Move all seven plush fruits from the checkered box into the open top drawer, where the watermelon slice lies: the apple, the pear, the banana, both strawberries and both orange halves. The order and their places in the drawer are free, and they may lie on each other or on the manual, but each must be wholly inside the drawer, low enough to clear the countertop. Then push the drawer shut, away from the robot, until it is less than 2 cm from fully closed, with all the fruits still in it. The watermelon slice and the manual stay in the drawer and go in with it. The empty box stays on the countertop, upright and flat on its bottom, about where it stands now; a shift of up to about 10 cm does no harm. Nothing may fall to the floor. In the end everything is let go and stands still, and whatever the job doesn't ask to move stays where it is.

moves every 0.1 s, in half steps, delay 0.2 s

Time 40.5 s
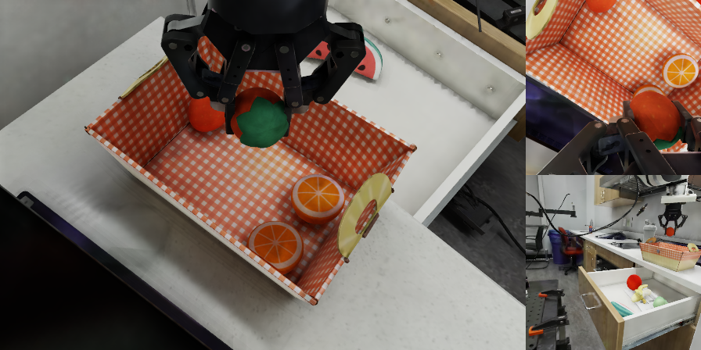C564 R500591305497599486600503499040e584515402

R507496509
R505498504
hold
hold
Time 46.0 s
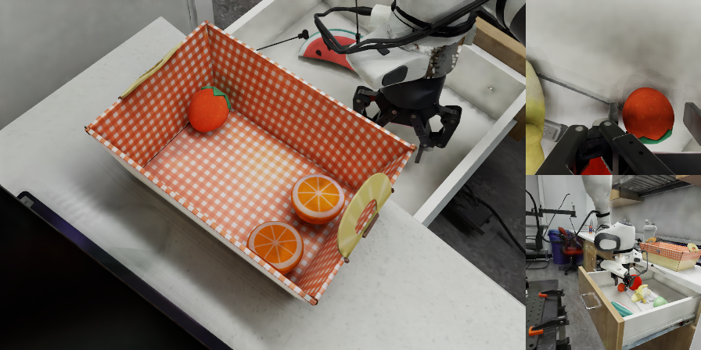C564 R551666341505597478593487467064e587510405

R506326507503486499500
R504306512506480502500
R502302511509474503510
R500308511511470504510
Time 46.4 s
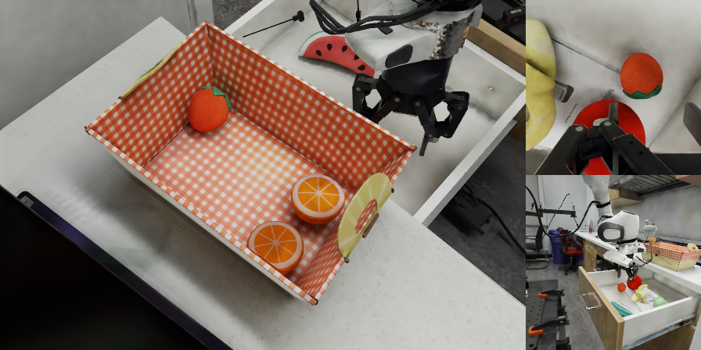C564 R548652337506597476595487471064e593503410

R493316506513468505509
R485324499513466505500
R466338481513466505493
R450352467512464507493
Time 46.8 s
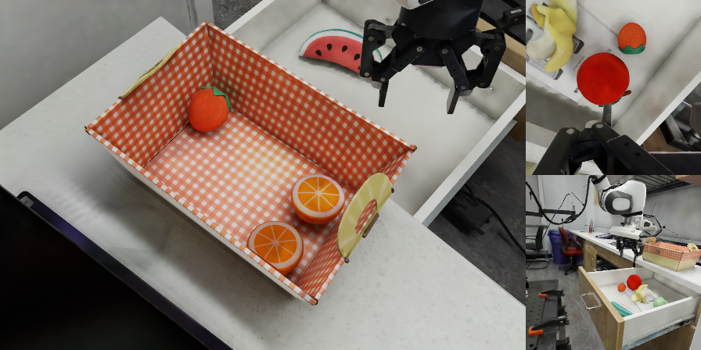C564 R546624334507598479598490485074e604493420

R427386443512462507494
R408416426513460505500
R399458416513464505500
R391492409514466503500
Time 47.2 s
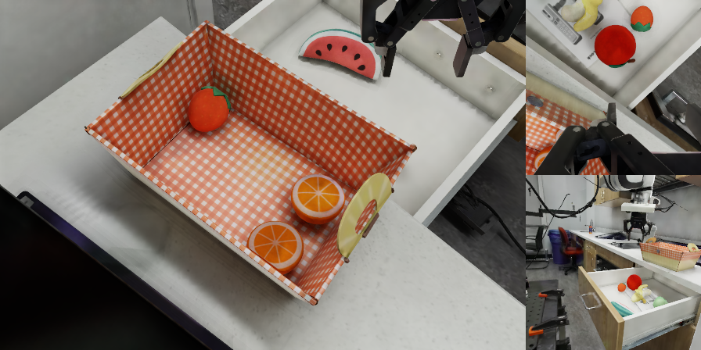C564 R539601327506598483600494500067e606492422

R397518415514472503500
R406528421512474502500
R420526434510480502500
R431518445510482502500
